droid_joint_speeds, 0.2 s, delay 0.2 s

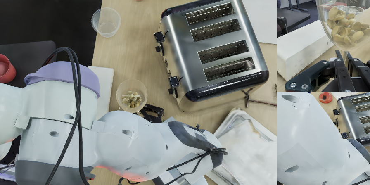R joints -12 54 -5 -104 47 89 13, 418 67 61, -44 85 -30, 89 46 0, 10. Camera 415 -174 1153, 2 24 -97, 100 -10 0

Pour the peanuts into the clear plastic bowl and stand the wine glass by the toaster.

[0.32, -0.64, -0.18, -0.45, -0.11, 0.26, 0.42, 1.00]
